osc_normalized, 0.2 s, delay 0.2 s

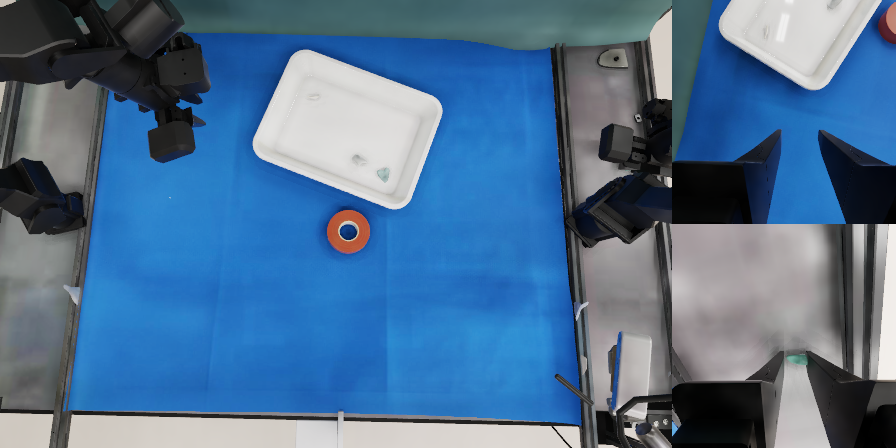R 112 -557 10, 0 -1 -100, -22 -97 1, 19. L 139 211 143, 8 -37 -93, -98 -20 -1, 34. Camera -162 10 791, 20 -3 -98, 1 -100 3

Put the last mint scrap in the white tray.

[-0.005, 0.010, 0.069, 0.007, -0.001, 0.001, 0.86, 0.000, 0.000, 0.000, 0.000, 0.000, 0.000, 0.22]
